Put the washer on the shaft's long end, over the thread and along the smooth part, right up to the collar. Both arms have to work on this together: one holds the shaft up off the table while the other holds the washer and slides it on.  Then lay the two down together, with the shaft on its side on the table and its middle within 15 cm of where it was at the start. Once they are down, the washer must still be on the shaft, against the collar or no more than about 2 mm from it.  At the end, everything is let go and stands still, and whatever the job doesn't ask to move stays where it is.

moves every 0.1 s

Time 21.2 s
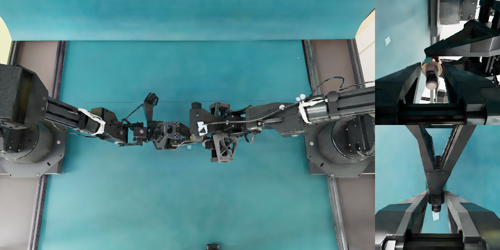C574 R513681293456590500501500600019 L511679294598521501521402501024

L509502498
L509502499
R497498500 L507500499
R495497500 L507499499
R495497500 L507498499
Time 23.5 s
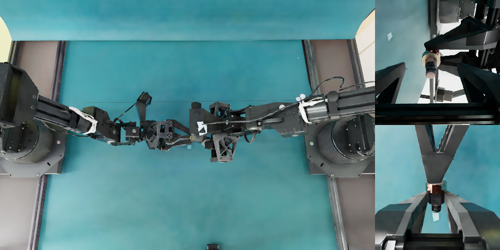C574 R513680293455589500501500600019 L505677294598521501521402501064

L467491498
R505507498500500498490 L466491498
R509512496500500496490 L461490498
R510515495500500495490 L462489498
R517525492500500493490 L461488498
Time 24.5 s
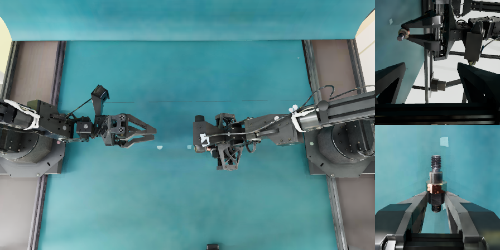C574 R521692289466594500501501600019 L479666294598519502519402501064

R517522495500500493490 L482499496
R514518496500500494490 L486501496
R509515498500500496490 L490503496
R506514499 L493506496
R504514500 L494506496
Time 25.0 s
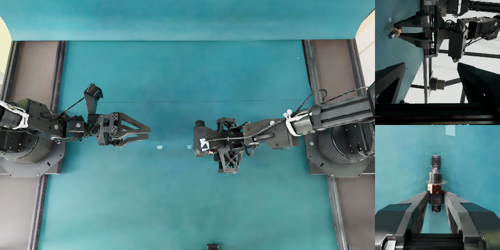C574 R523697288470595499500501600019 L476664294598519502519402501064

R504511500 L495506496
R502510500 L495507496
R500509500 L495507496
R498506500 L495507496
R497503500 L495507496
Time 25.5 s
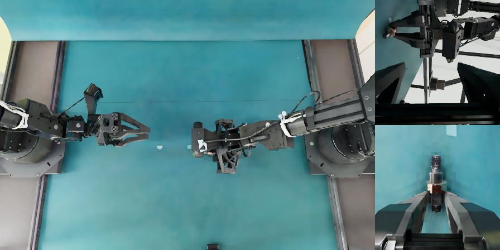C574 R522700288471596499500501600019 L476664294598519502519402501064

R499503500 L495507496
R501502500 L495507496
R502503500 L496505497
R503503500 L498504498
R503502500 L499503500
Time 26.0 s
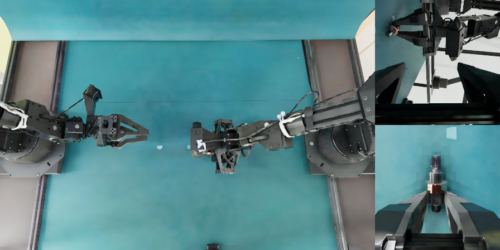C574 R521700288471596499500501600019 L475665293598521501521402500064

R503502500 L499502500
R502502500 L499502500
R503502500 L499502500
R503502500 L499502500
R503502500
R503503500 L499502500
R503502500
R503502500
R502503500
R502502500
R502502500
R503502500
R503502500
R502502500
R502502500
R502502500
R502502500
R502502500
R502502500
R502502500
R502502500500500499524
R502502500500500500524
R502502500500500499519
R502502500
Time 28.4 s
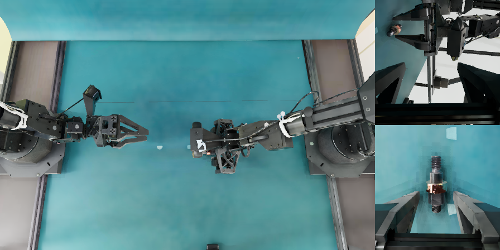C574 R521700288470596499500501600041 L475665293598521501521402500064

R503502500
R502502500
R502502500
R502501500
R502499500
R503491500
R503482500
R503470500
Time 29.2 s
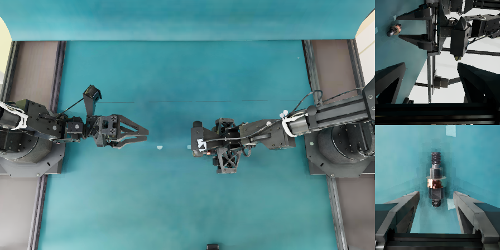C574 R522698288472596500501501600041 L475665293598521501521402500064

R504463500
R504463500
R504465500
R503478500
R501489500
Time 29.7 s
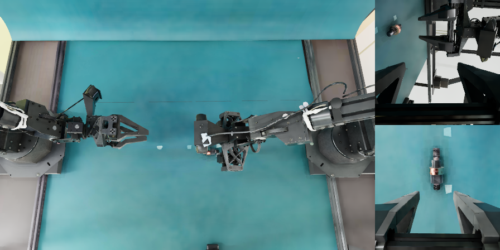C574 R524684288472596500501501600041 L475665293598521501521402500064

R501497500
hold
hold
hold
hold
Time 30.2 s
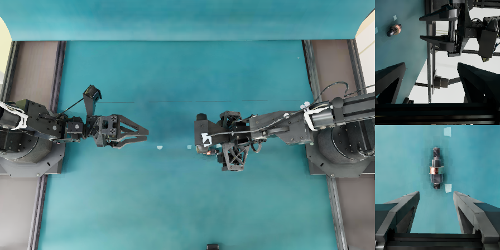C574 R524683288471596500501501600041 L475665293598521501521402500064

hold
hold
hold
hold
hold
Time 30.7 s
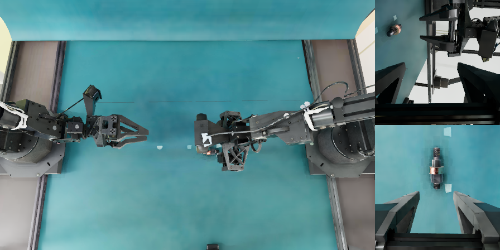C574 R524683288471596500501501600041 L475665293598521501521402500064

hold
hold
hold
hold
hold
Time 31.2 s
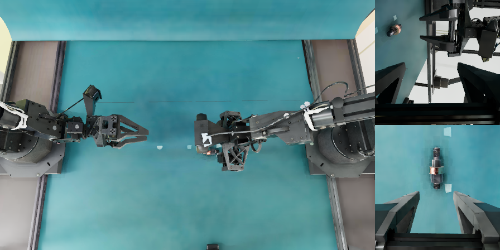C574 R524683288471596500501501600041 L475665293598521501521402500064

done
